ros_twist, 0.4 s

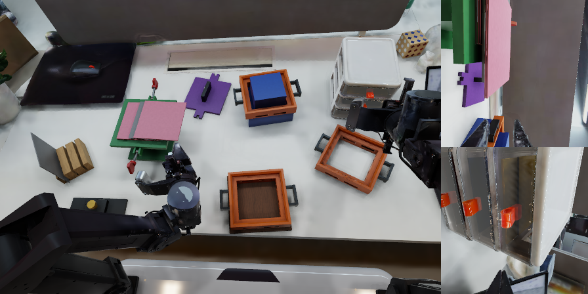R 423 -323 156, 84 -11 -53, 52 -7 85, 0. L 311 180 136, 96 27 -12, 11 4 99, 15. Camera -11 -9 742, 48 12 -87, 6 -99 -11

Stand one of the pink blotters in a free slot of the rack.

right_twist: {linear: {x: 0.000, y: 0.000, z: 0.000}, angular: {x: 0.00, y: 0.00, z: 0.00}}
right_gripper: {position: 0.000}
left_twist: {linear: {x: 0.057, y: 0.013, z: -0.048}, angular: {x: 0.02, y: 0.01, z: -0.02}}
left_gripper: {position: 0.016}
